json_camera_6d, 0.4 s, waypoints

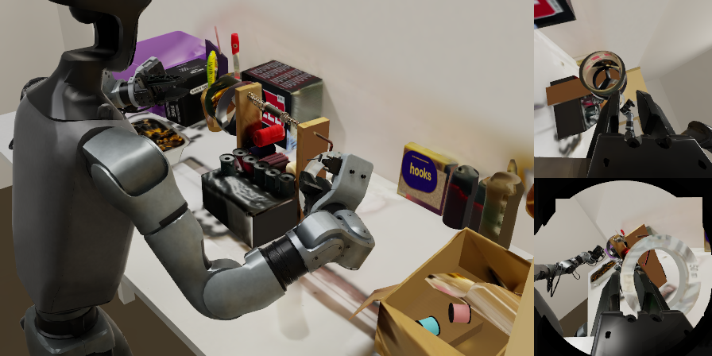R 67 2 961, -24 -51 83, 82 35 45, 19. L -168 -184 1234, 95 -8 -29, -26 -70 -67, 21. Camera 708, 0 -85 -53
{"right": {"position": [0.067, 0.002, 0.961], "rotation": [0.516, -0.787, -0.338, 0.823, 0.345, 0.452], "gripper": 0.019}, "left": {"position": [-0.168, -0.184, 1.234], "rotation": [0.148, -0.714, 0.684, -0.263, -0.695, -0.669], "gripper": 0.021}}

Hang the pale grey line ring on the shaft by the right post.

{"right": {"position": [0.086, -0.026, 0.975], "rotation": [0.699, -0.647, -0.304, 0.660, 0.421, 0.622], "gripper": 0.000}, "left": {"position": [-0.168, -0.184, 1.234], "rotation": [0.148, -0.714, 0.684, -0.264, -0.695, -0.669], "gripper": 0.022}}
